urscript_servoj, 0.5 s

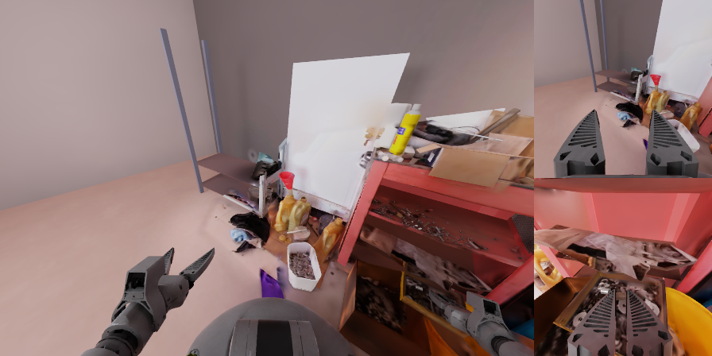R joints -81 -26 36 -79 28 -15 20, 359 -684 -186, 75 -27 -60, -33 -94 1, 22. L joints 128 -4 -8 -163 -6 17 -5, 335 260 97, 93 1 -37, 1 -100 2, 119. Base. Camera 37 24 548, 86 1 -50, 2 -100 1
servoj([-1.4214, -0.4557, 0.6229, -1.3787, 0.4844, -0.2538, 0.3408]) # right
rq_move(208) # right
servoj([2.2320, -0.0617, -0.1392, -2.8398, -0.1087, 0.2903, -0.0918]) # left
rq_move(3) # left
set_base([0.000, 0.000, 0.0000])

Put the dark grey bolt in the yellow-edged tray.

servoj([-1.4200, -0.4587, 0.6229, -1.3856, 0.4845, -0.2667, 0.3418]) # right
rq_move(191) # right
set_base([0.000, 0.000, -0.0003])
